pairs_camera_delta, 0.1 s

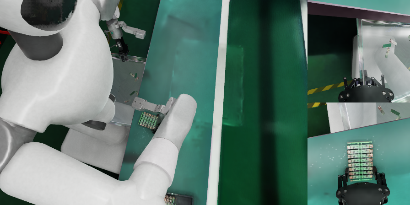R 14 90 849, -28 25 93, 32 -88 34, 64. L -150 -245 1063, 23 65 72, -17 76 -63, 3. Camera 842, 0 -35 -94

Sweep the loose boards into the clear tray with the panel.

R: position x=-1 y=-1 z=+2 rotation rx=+0.0 ry=-0.1 rz=-0.1 grip=-41 | L: position x=-1 y=-37 z=+15 rotation rx=+0.8 ry=+0.0 rz=+0.0 grip=-3
